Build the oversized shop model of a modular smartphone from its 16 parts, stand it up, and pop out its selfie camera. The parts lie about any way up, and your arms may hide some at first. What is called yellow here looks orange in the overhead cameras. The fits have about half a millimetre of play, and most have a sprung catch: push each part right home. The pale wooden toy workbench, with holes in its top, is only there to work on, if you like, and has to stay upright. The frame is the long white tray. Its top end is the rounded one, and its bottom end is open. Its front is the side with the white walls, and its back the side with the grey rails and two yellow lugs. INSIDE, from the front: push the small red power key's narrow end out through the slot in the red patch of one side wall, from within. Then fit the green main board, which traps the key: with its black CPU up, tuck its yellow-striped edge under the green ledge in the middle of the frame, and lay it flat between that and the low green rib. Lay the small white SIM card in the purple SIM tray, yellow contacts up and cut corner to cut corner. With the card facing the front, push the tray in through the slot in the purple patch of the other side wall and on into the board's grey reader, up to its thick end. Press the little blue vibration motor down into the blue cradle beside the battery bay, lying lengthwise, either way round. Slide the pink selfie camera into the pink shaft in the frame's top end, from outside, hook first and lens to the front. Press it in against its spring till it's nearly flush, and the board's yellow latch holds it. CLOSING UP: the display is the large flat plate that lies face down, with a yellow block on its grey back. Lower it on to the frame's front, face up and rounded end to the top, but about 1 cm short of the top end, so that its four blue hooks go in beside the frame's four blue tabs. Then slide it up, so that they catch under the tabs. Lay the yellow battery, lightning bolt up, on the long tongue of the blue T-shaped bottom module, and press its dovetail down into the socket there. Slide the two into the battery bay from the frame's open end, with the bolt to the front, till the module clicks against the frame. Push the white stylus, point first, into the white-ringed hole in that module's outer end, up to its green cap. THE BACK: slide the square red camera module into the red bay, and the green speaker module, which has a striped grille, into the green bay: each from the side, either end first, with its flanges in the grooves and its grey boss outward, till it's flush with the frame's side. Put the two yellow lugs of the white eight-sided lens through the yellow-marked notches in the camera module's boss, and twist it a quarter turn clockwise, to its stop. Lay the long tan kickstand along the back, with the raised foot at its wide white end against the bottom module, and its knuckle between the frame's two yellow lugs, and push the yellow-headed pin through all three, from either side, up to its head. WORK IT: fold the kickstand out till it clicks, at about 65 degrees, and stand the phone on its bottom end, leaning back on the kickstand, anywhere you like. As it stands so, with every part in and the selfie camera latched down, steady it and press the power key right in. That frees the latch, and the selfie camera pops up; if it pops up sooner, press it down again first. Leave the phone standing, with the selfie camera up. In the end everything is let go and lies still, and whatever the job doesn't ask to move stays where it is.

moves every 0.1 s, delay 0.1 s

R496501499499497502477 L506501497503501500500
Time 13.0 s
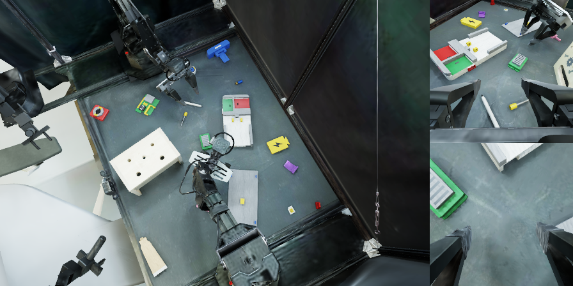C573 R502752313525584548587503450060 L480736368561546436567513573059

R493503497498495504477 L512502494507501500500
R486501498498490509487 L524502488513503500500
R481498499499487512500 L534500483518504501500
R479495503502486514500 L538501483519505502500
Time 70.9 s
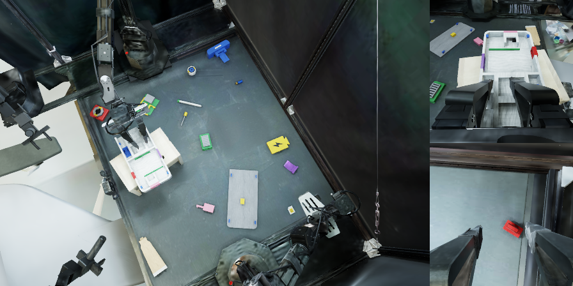C573 R591745273550575544556510418040 L442718317540556427587503550023

R491503499507515495500 L501511504
R491505497505518494500 L501509504
R491506496504520494500 L500509504
R491509494500520494500 L501508504
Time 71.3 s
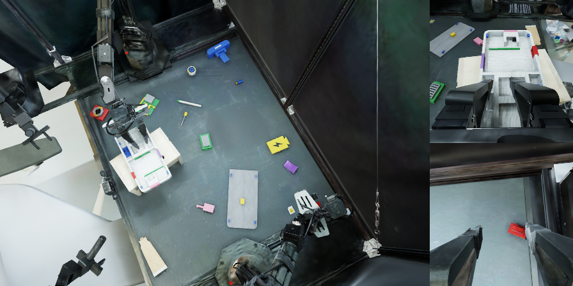C573 R590744274564566539541514410040 L442718317540556427587502549023

R490511493497519494500 L501508503
R491511493494519494500 L501509504
R492510494492518494500 L501509504
R495510497492515495500 L501509504
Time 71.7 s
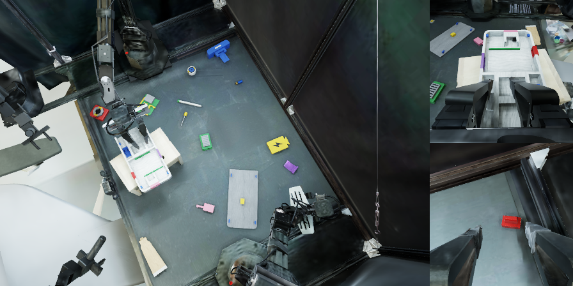C573 R587748273577561520519508402040 L442718317540556427587502549023

R499509497493511495500 L500509504
R500509498494508496500 L501508503
R500506499497505498500 L501508503
R501506500499503499500 L500509504
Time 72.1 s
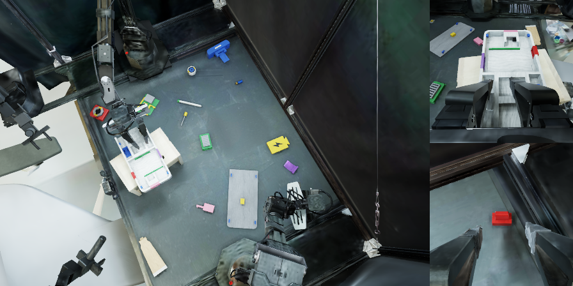C573 R587750272582558504506499400040 L442718317540556427587502549023

R503506500 L501509504
R503506501 L501508504
R502504500 L501508504
R501501501 L500508504
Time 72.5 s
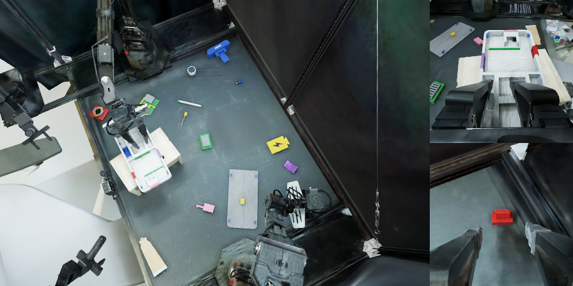C573 R587752272582557502504499400040 L442718317540556427587502550023

L501509504
L501509504
L500507503
L501507503
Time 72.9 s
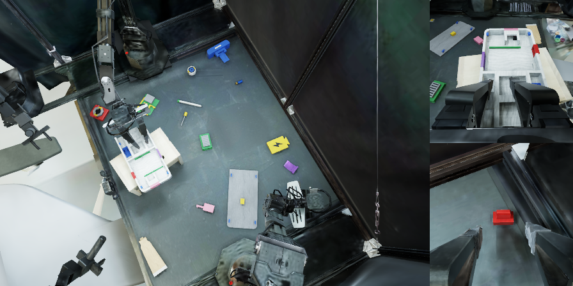C573 R587753272582557503504499400040 L442719318540556428587502550023

L500506502
L501504502
L501503502
L500503501
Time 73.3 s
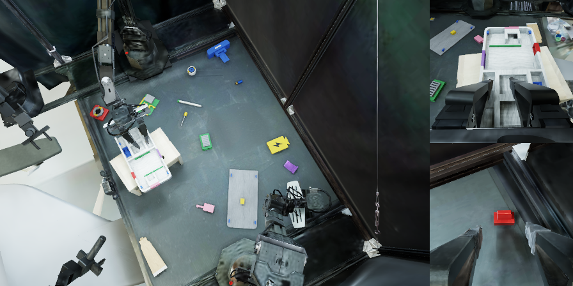C573 R587753273582557503504499400040 L442720318540557428587502550023

L501504502
L501503501
L500503502
L500503501
L500503501
L500503501
L500502501
L500503501
L500502501
L500503501
L500502501
L500503501
L500503501
R503505499499501500500 L500503501
R506509500 L500502501
R508510501 L500503501
R508508504501501499500 L500503501
R507506504 L500502501
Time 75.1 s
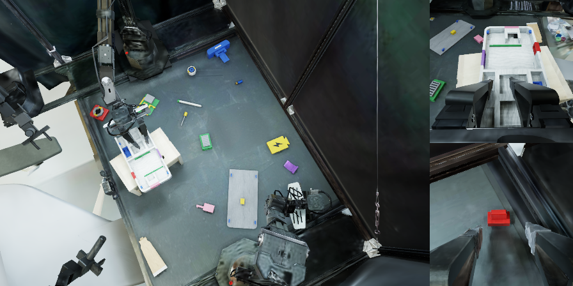C573 R589756271582557501503498400040 L442720318540557428587502550023

R507504505 L500502501
R507504505501501499500
R506503505 L500503501
R505502506 L499503501
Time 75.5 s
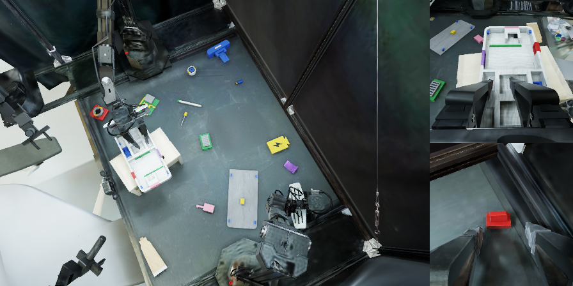C573 R590759271582557500502498400040 L442720318540557428587502550023

R505502505 L499502501
R504500505 L500503501
R503500504 L499502501
R502500503 L500503501
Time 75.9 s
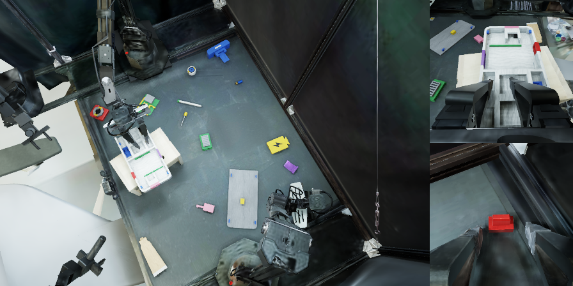C573 R592759272582557500502498400039 L442720318540557428587502550023

R502500503 L500503501
R501500503 L499503501
R501500502 L499503501
R501500503 L500502501
R501500502 L500503501
R501500502
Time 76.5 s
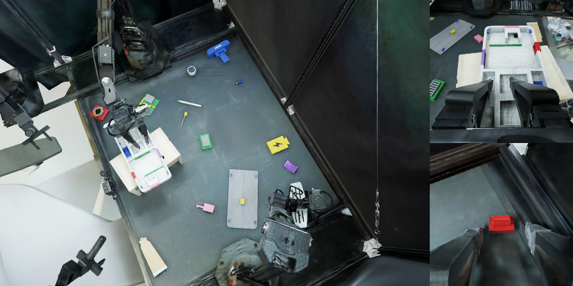C573 R592759272583556500502498400039 L442720318540557428587502550023

R501500503
R501500502
R501500502 L500502501
R501500503
R501500503
R501500502
R501500502501501501462 L501500501
R501500503501500501462 L501500501
R500494503500500500476 L503500502
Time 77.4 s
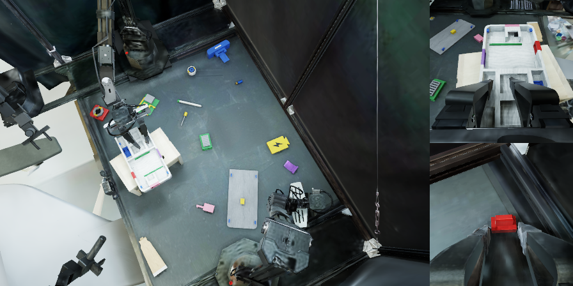C573 R592759272582557501502498400024 L442720318540557428587501550023

R500488503501501500478 L506501503
R496481512502498501478 L505500503
R494476522503495501478 L505500503
R491480535505490501490 L505500503
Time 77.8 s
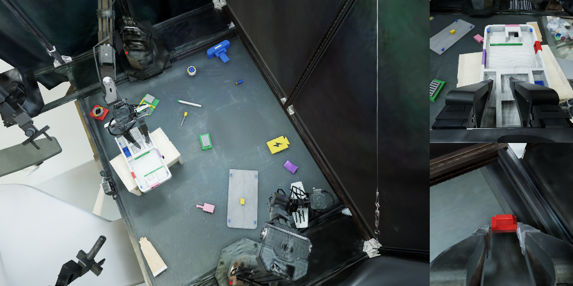C573 R591756272582558500502497400023 L443720318539557428587502549023

R489486544506487502490 L504500502
R488491546506485502490 L503500502
R486490548506484502490 L503500502
R485489548506484502490 L503500502
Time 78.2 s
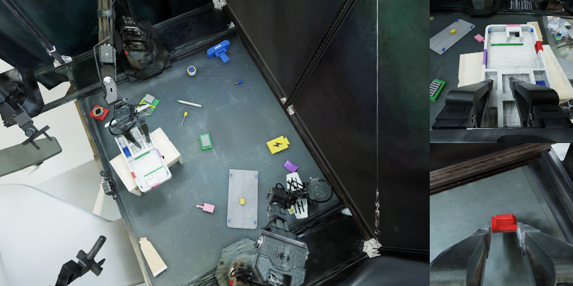C573 R588753284579560514516502401023 L443720318539557428587502549023

R483489549506484502490 L503500502
R481487549506483501490 L503500502
R479487548505483501490 L502500501
R478486547505483501490 L502500501
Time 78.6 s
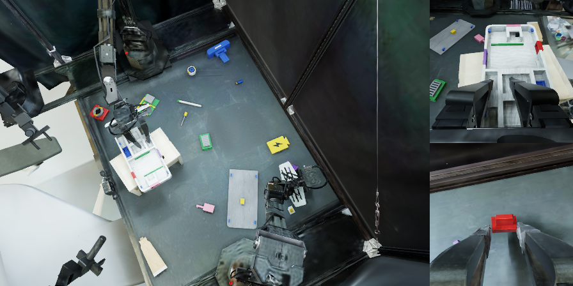C573 R582752297573562530533508406023 L443720318539557428587502549023

R477486545505483501490 L502500502
R475485545505483501490 L503500501
R474485544504483501490 L502500502
R471484543504482501490 L502500501500499500478
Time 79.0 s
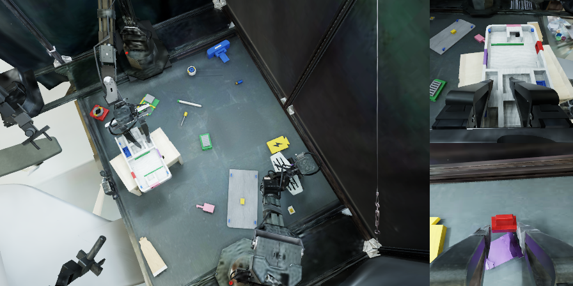C573 R575750310564562545549512414023 L443720318539557428587502549023

R471484541504483501490 L502500501500499500478
R470483540504483500490 L500500501500500500491
R468482538504483500490 L499500501500500500494
R466482537504482500490 L499500500500500500494
